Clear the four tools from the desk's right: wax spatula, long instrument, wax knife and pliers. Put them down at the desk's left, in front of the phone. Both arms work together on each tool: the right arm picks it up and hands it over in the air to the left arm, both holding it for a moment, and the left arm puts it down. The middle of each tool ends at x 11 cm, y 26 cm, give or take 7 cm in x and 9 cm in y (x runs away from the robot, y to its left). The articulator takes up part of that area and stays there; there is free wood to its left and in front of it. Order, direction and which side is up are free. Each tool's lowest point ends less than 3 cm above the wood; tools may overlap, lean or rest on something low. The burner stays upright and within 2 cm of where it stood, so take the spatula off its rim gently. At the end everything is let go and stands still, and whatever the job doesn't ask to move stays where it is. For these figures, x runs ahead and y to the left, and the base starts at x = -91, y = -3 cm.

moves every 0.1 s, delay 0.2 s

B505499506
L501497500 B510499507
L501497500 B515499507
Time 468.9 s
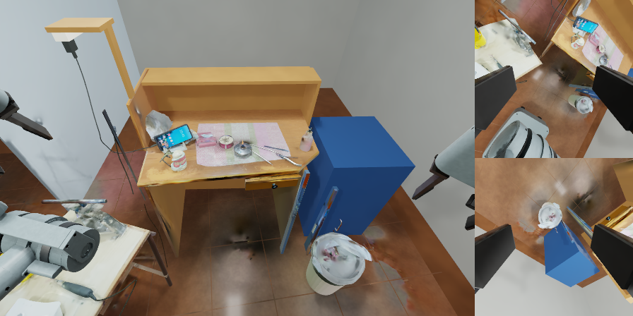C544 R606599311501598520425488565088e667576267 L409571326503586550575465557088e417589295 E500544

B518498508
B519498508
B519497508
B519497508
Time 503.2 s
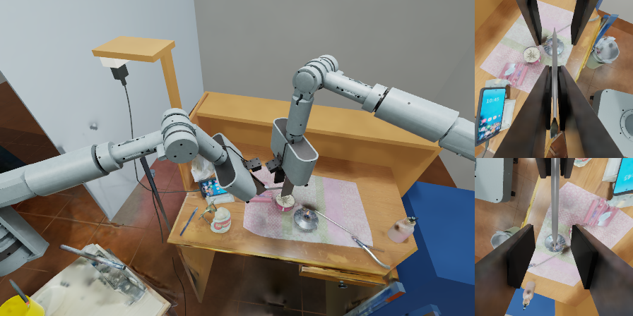C543 R532626351500600499473500596042e603551301 L516624346555582516527501404006e394577297 E500544

hold
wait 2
L498502501500499500495e499501499
L491509505500496501495e495505498
L482517510500492502495e490510496
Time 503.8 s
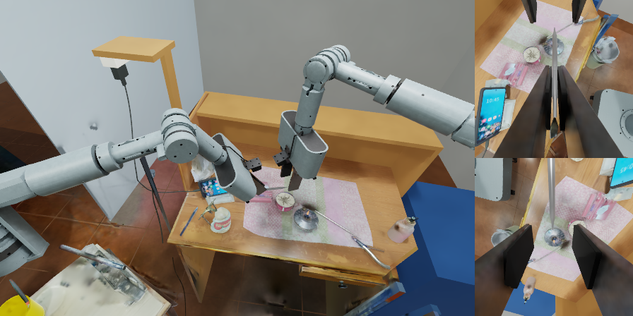C543 R535623353500600500474500597044e606549301 L516625347555582517528501404006e393578297 E500544

L473524513500488502495e484514493
L466530515501485502495e479518490
L460534515502483502495e476521487
L456536513502482502495e473522485
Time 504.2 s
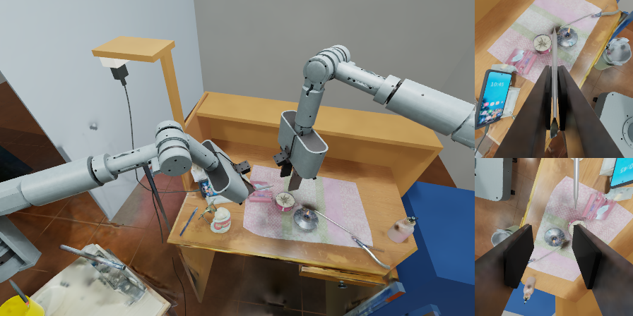C543 R535623353500600500474500596044e606549301 L507633352550583525542502409006e389582294 E500544

L453537510502481501495e472523482
L452535506503481500495e470524479
L453534501504482499495e469523477
L456531496504483497495e469521475
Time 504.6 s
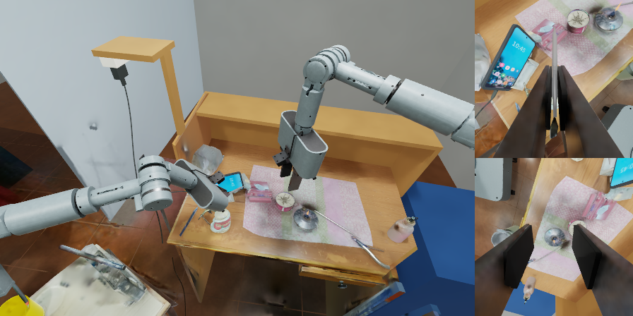C543 R535623353500600500474500596044e606549301 L484649358537582543569506428006e376592286 E500544

L459527492504484497495e470519474
L462523489504486496495e473516475
L468518486503488495495e474513475
L472515486503489495495e478511477
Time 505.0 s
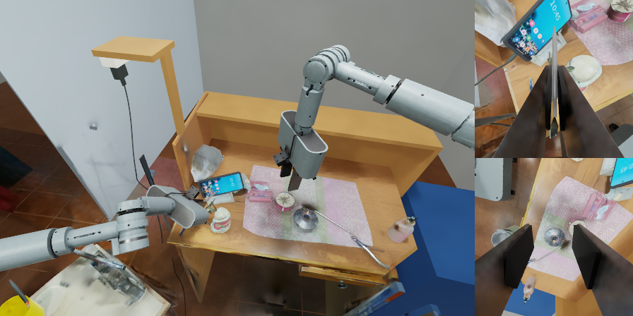C543 R535623353500600500474500596044e606549301 L469659357530577556584506446006e365600277 E500544

L478512486503491495495e481509480
L483509486502494496495e485506483
L489506489501496497495e489504488
L493503494501497499495e494503493
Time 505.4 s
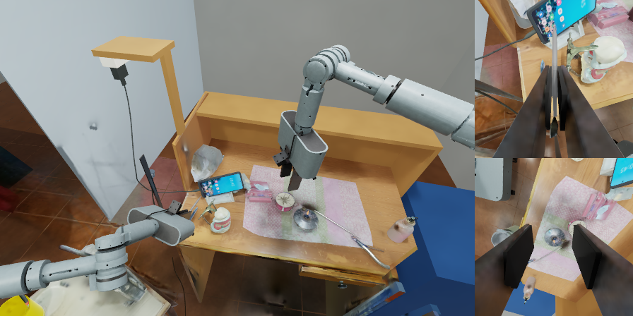C543 R535623353500600500474500596044e606549301 L458664351527572564592502460006e356604268 E500544

L497501498e498501497
hold
hold
hold
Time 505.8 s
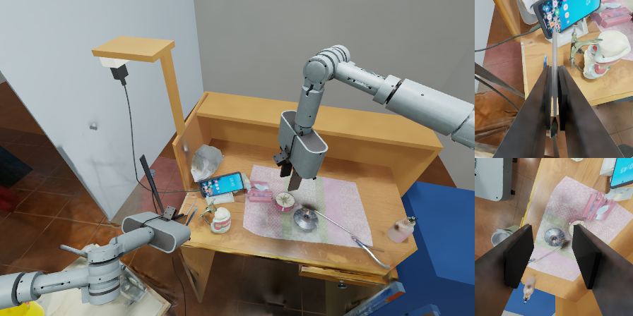C543 R535623353500600500474500596044e606550301 L456665349526571566593501463006e353605265 E500544

hold
R506506502500503500500e506504499
R522523508500512501500e519513497
R542545513500523502500e534525493
R563563513499531502500e546534487
R579575507498536501500e553538481
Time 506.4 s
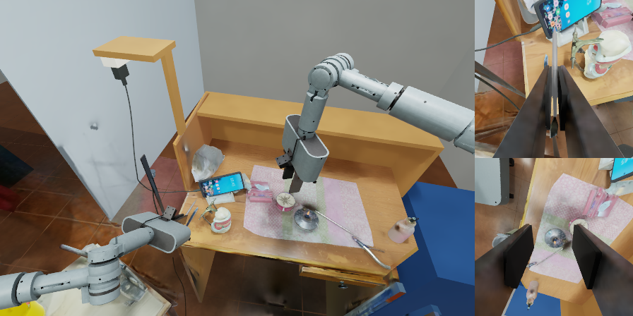C543 R542632356497600500491499600044e614555299 L455665349526571566593500463006e353605265 E500544

R588579499498538500500e555537475
R589576491499536499500e553533470
R583567484499531498500e545527470
R567551482499524498500e534519475
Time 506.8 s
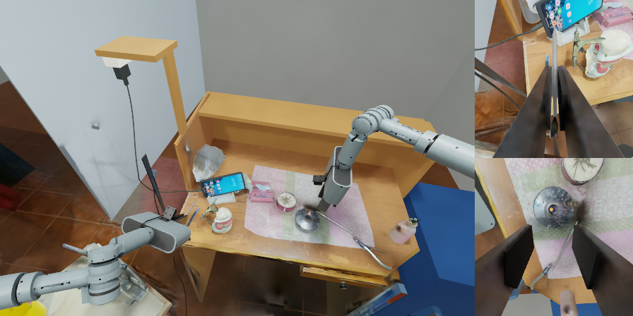C543 R574661358496600501540501592044e632568292 L456665349526571566593500463006e354605265 E500544

R542530486499514498500e520511484
R516511494499505499500e507504494
R502502499
hold
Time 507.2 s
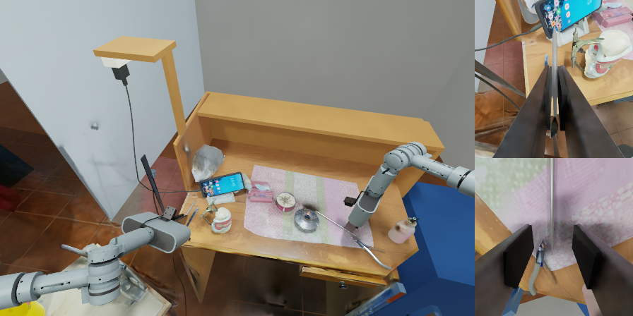C543 R599680352500600500566500575044e646576283 L456665349526571566593500463006e354605265 E500544

hold
hold
R499502501500500500477 L501506501
R499505501500500500477 L502512503498500500495
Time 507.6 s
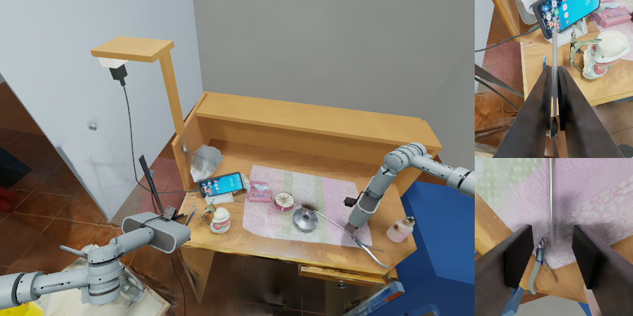C543 R599680352500600500566500575044e646576283 L456665349526571566593500463006e354605265 E500544

R498506501500500500493 L502513504
R498506500 L501512505499500501495
R498506500 L501513504
R499507501 L502513504498500501495
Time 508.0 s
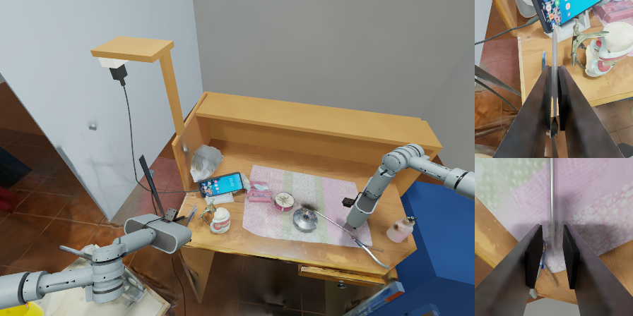C543 R598682352499600500566501575022e644577283 L456670350525572564593500464006e355606265 E500544

R499507501 L502514504
R499504500 L502508503
R499504500 L501508503499500500495
R498506501 L501512504
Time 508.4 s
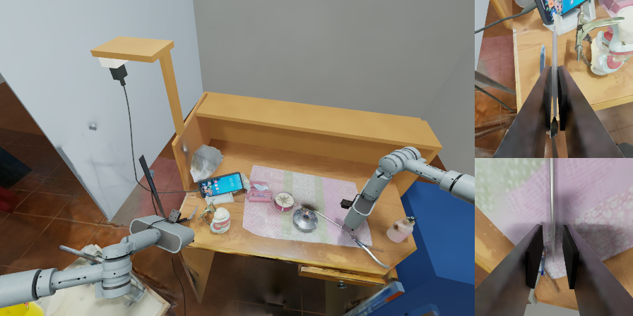C543 R597684353499600500566501575021e643578283 L457675351525574563593500464006e357607266 E500544

R498506501 L502513504499500501495
R498506501 L502513504498500501495
R499506501 L502512504
R499506500 L502512505499500501495
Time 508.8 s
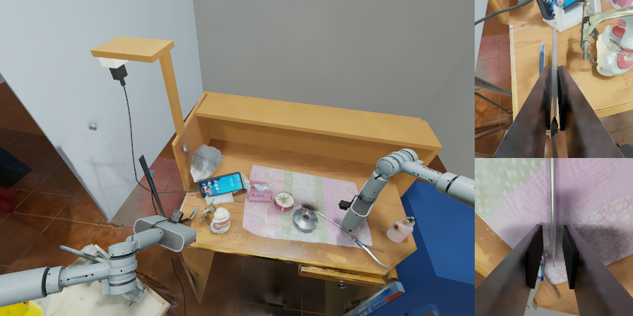C543 R597687353499600500566501575021e642579284 L457680353524575562593500464006e359608267 E500544

R498506500500501500500 L502513504498500501495
R499504500 L501508503
R500504500 L500504502
R500504500 L500504501
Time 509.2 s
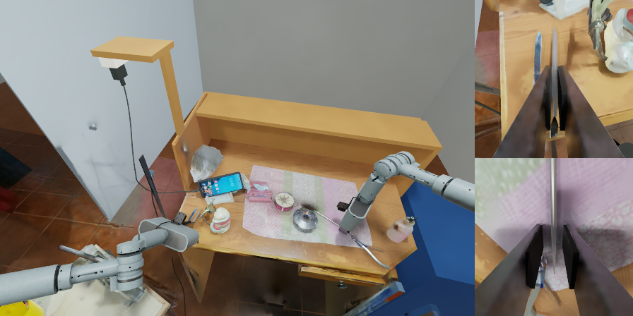C543 R596689353499600500566501575021e641581284 L458685354524577560593500464006e362608268 E500544

R500502500500500500478 L500503500500501500514
R500501500500500500478 L500501500500500500510
hold
hold
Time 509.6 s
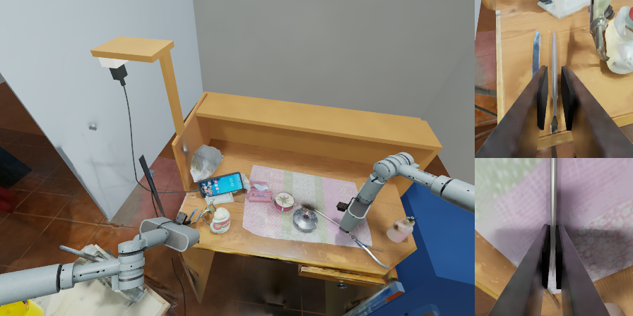C543 R596690354499600500567500574005e640581284 L458686355524577560593499463015e363608269 E500544

hold
hold
R499487500 L494482486
R500475501 L489465472
R494468501500496500496 L499461475500508500500
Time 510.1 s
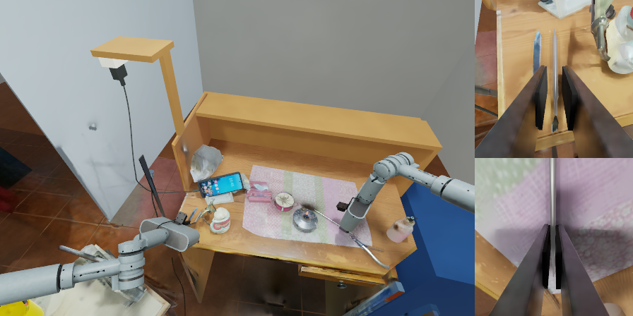C543 R596689353500600500566501575004e641580284 L458684352524577559593500463016e360607268 E500544

R487464500500493500496 L508464480500514500500
R480468501501489500496 L522468491500515501500
R475473501501486500496 L535472500499516501500
R470475500500485500496 L540473502499515501500
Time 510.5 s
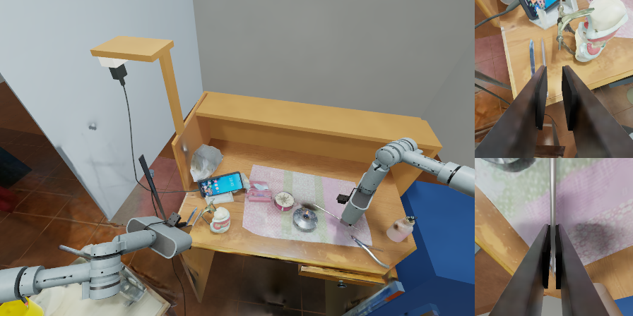C543 R591675354499600500559500581004e641574286 L460669343532578554586500448016e355600270 E500544

R464476499500483500496 L538475503500514501500
R462477499501482500496 L538476502500514501500
R462477499501482500496 L537476502499514501500
R462477499500482500496 L538475502499514501529
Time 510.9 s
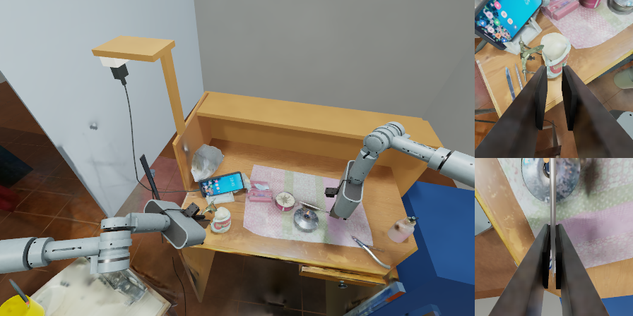C543 R578665353499600500540500592004e637570289 L476660343542579545573500432016e360591279 E500544

R463477499500482500496 L538475502500513501529
R462477499500483500496 L539476502500514501512
R462476499500483500496 L538476501499514501500
R462476499500482501496 L538475502500514501500
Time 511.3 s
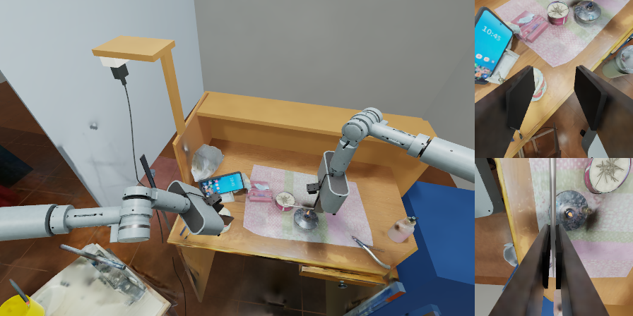C543 R562655352500600500512500599004e627566294 L493650343549580534557500418045e370580290 E500544

R463477499500482501496 L538476502500514501500
R463477499501483500496 L538476501499514501500
R462477498501483500496 L539476501499514501500
R472464497500490500496 L530473503500507501500
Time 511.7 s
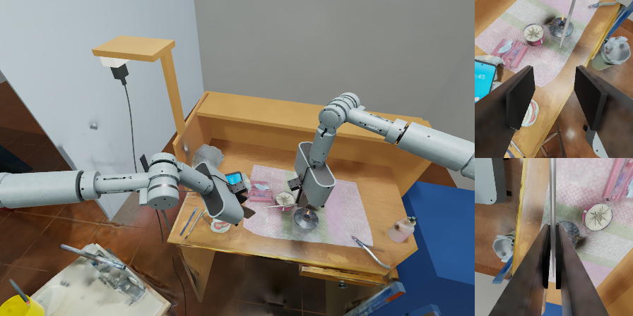C543 R546646351500600500485500599004e617561298 L509641344554581521537500407045e383570297 E500544

R483451497 L521469503
R492469500 L511481503
R498492501 L503495502
hold
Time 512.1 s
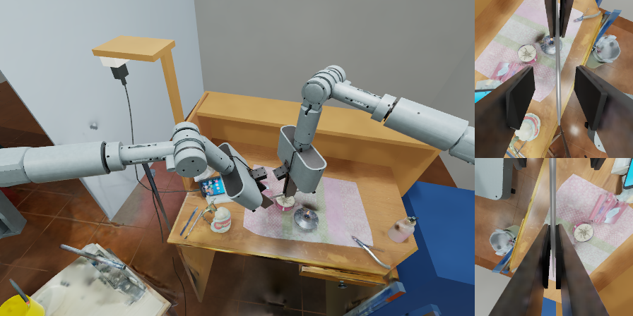C544 R535630349499600500472500596004e608554301 L520629345555582516528501404045e395563300 E500544

hold
hold
L500500499499500500460
L500500499499500500460
L500500500500500500474
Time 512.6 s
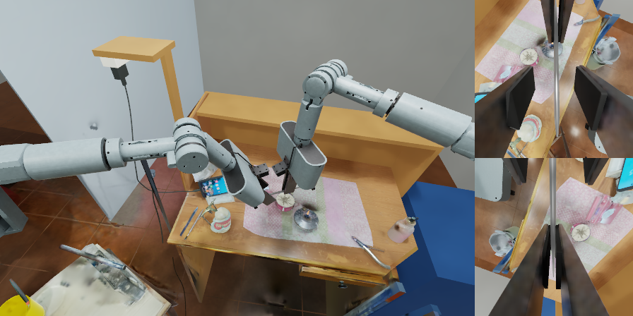C543 R535629350499600500472500596004e608553301 L520628345555582516528501404035e395562300 E500544

L500500500500500500494
hold
hold
hold
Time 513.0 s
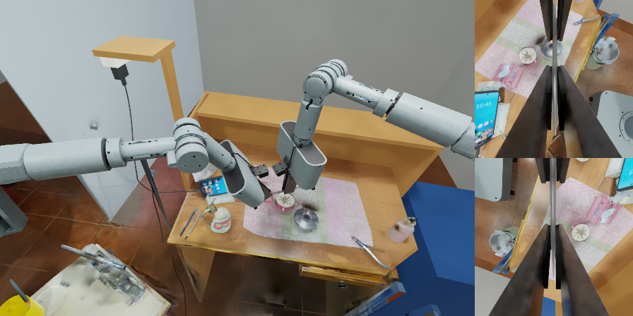C543 R535629350499600500472499596004e608553301 L520629345555582516528500404004e395562300 E500544

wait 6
R500501500500500500525
R500500500500500500525
R500500500500500500512
hold
hold
hold
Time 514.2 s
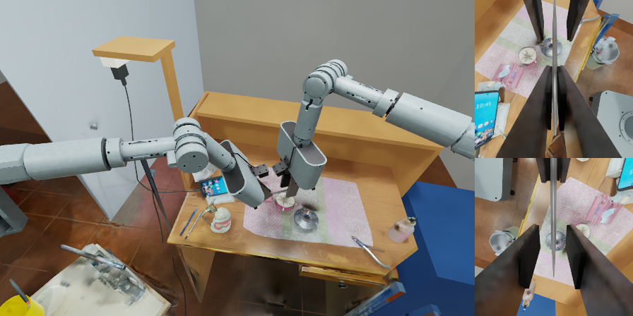C543 R535629350499600500472500596029e609552301 L520629345555582516528500404004e395562300 E500544

R510489503500500500515
R521478506500500500515
R514486505
R504497502
hold
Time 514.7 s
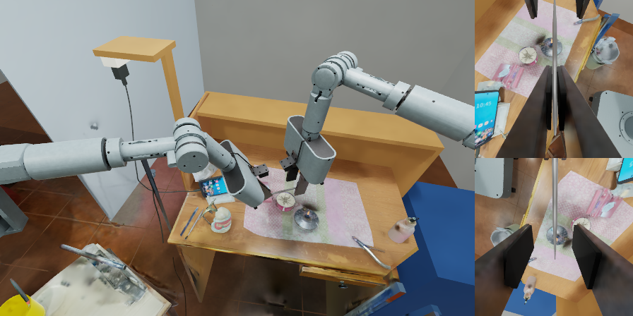C543 R540625351500600500473500596044e611551300 L520629345555582516528500404004e395562300 E500544

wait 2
L498503500e497504499
L490510501499497500496e492511498
L480519502498492501496e485520495
L470527504498489502496e479528492
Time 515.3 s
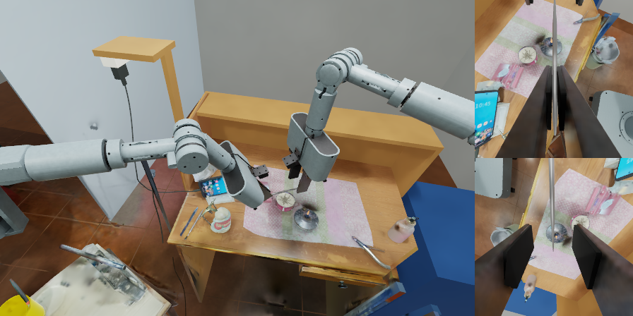C543 R541624352499600500474500596044e612550300 L519630345555582516529500404004e394564300 E500544

L462533503497487502496e474535488
L455537502497483502496e470539483
L450538502498481501496e467542478
L446537501499480501496e465542473
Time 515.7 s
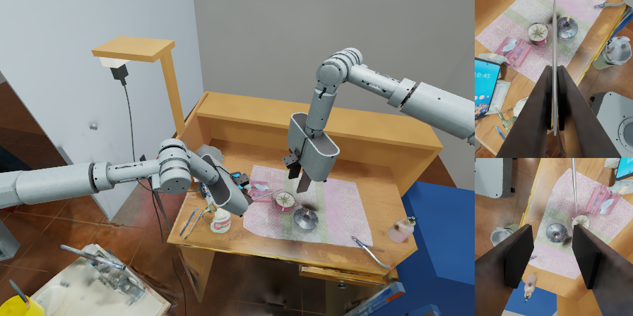C543 R541624352499600500474500596044e612550300 L505642347548584523547498412004e386576295 E500544

L442534500500478501496e465540470
L442530499501478500496e466538466
L443526498502479499496e468533465
L446521496502480499496e470528466
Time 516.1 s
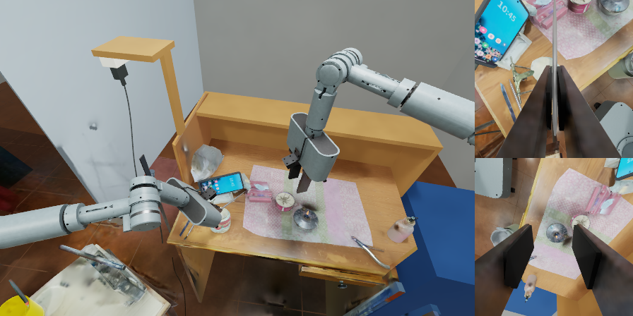C543 R541624352499600500474500596044e612550300 L478658349536585539576499435004e370595282 E500544

L450516495503482500496e475522468
L459511495503485499496e479517473
L470507495502489499496e485511479
L482503497501494500496e491506488
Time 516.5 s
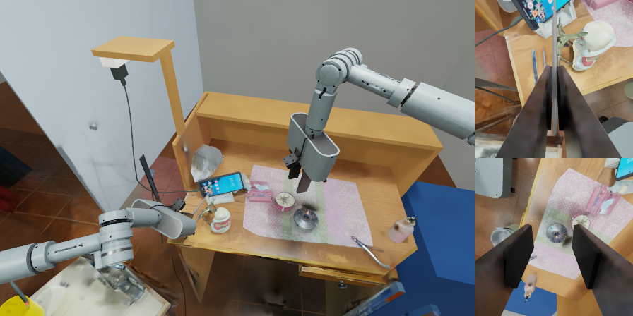C543 R541624351499600500474500596044e612550300 L459664348525582551590500455004e360604271 E500544

L494501498e497502495
hold
hold
hold
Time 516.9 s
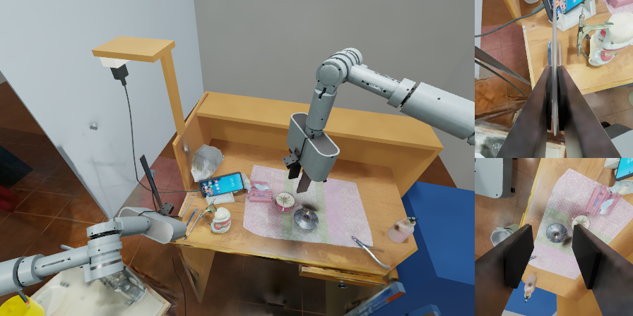C543 R541624351499600500474500596044e613550300 L452665347521582554593500463004e356607266 E500544

hold
R503503501500502500500e503501500
R512510502500507500500e511506498
R524521502500513501500e522511495
R536531502500518501500e532516491
R547539499500522500500e540520487
R554545495500526501500e546521482
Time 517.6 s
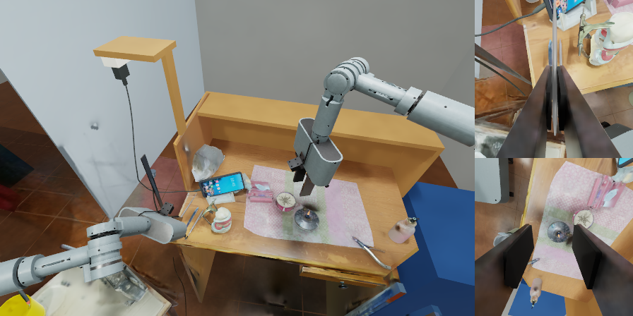C543 R547630352498600500487499599044e619554298 L452665347521582554593500463004e356607266 E500544

R560549489500528501500e550522477
R564551482499529500500e550521472
R565550476499530500500e549519468
R564548471499529499500e547516465
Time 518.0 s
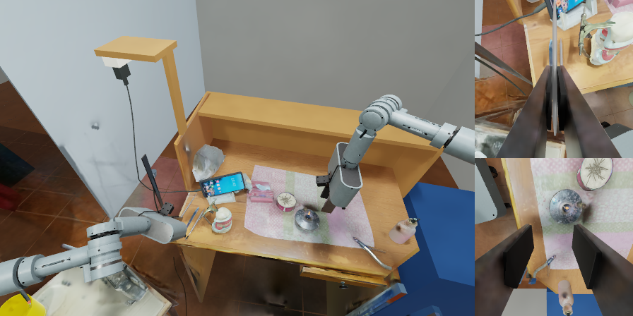C543 R574652349497600502533500594044e640563288 L452665347521582554593500463004e356607266 E500544

R560544466499527499500e543513464
R555538464499525499500e539509464
R548531466498522499500e532505467
R538525470499518500500e525503472
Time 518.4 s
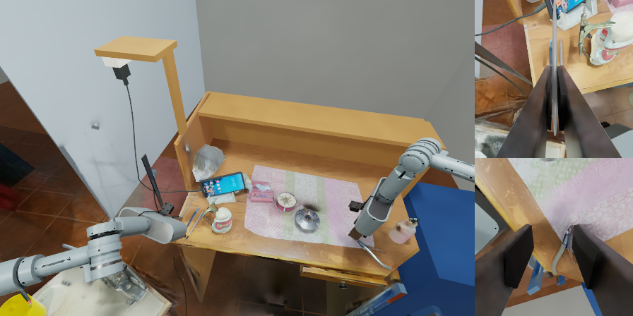C543 R599671336498600502570500572044e658569274 L452665347521582554593500463004e357607266 E500544

R528518476499513500500e519501478
R517510485499508499500e510501488
R506503495500503500500e504500495
hold
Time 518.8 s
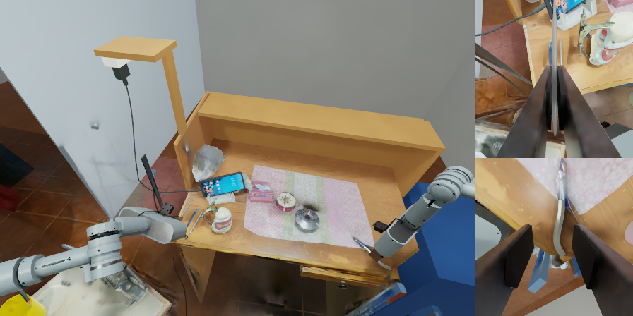C543 R612679325499600500583500555044e667570265 L452665347521582554593500463004e357607266 E500544

hold
hold
hold
R501503499500500500485 L501506502
R501505499500500500485 L501511504499500500497
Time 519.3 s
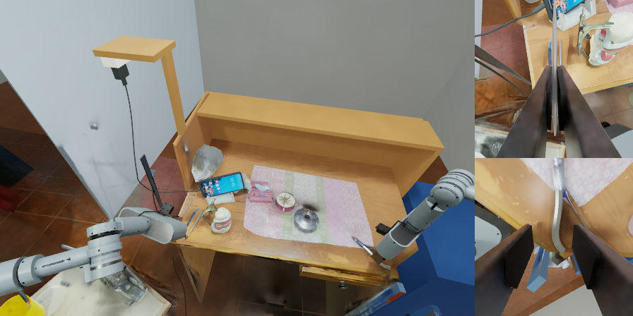C543 R612680325499600500584501555044e668570264 L452665347521582554593500463004e357607266 E500544

R501506499500500500495 L501513504
R501506499 L501514504498500501497
R501506499 L502514504
R501507499 L503512505499500501497
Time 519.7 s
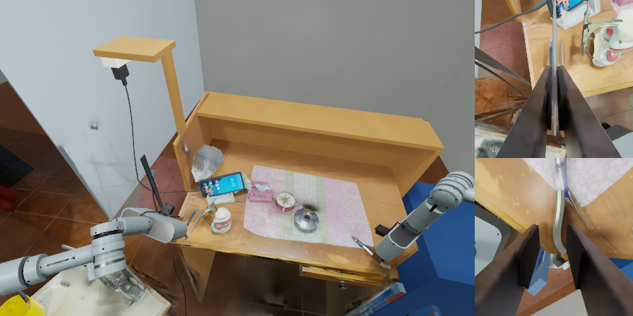C543 R612681325498600501584501555029e668571264 L452669348521582553593500464004e357607266 E500544

R501507499 L502513504
R501504499 L502508502499501500497
R501504499 L501509502498500500497
R501505499 L501512504
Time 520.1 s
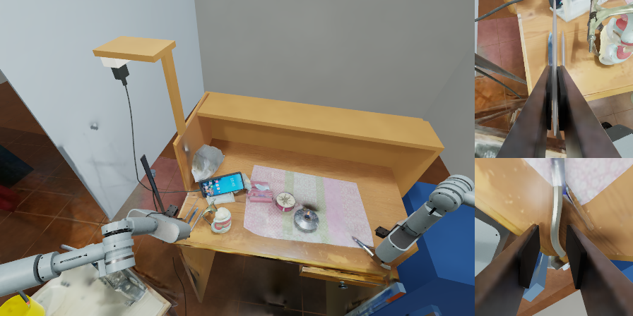C543 R613684325498600501584501555029e667572264 L453674350520584551593500463004e360608267 E500544

R501506499 L502513504499500501497
R501506499 L502513504498501501497
R501506499 L502512505
R502507499 L502512505499500501496
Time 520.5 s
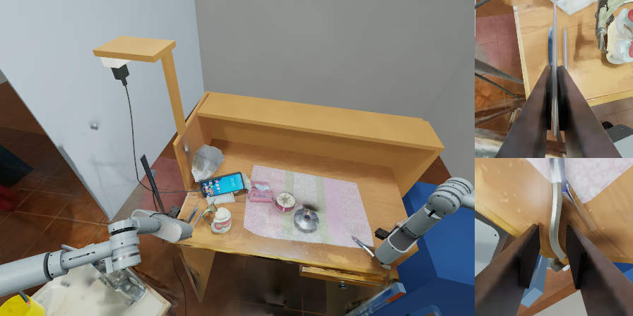C543 R613686325498600501584501555029e667573264 L453680351520585549593500463005e362609268 E500544

R501506499500501500500 L502513504498500501496
R500504499 L502509502
R500504499 L500505501
R500504500 L500504500
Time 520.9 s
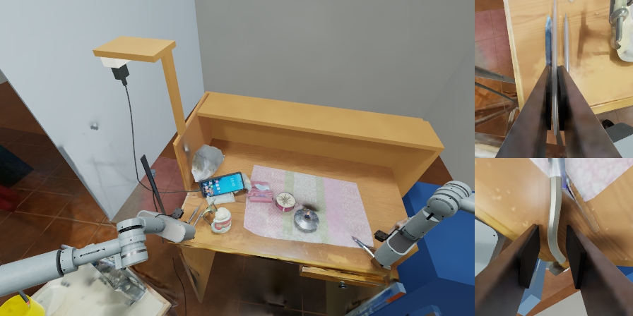C543 R614688324498600501584501555029e667574263 L454685353519586547593500463005e365610269 E500544

R500503500500500500471 L500502500500500500514
R500501500500500500471 L500501500500500500510
R500500500500500500488
R500500500500500500488
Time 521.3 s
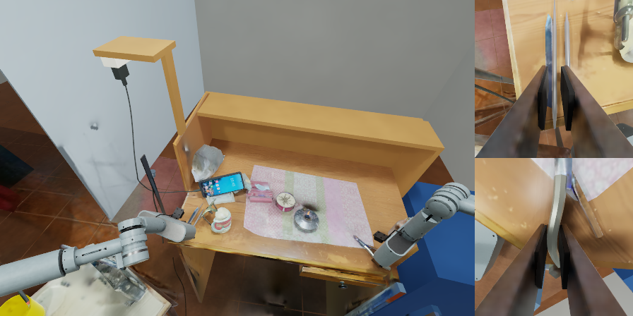C543 R614689325498600501584501555012e667574263 L454686354519586547593499463014e365610269 E500544

R500500500500500500488
hold
R500487500 L496480489
R500475500 L492460478
R486468505500492500490 L499459480500505500500
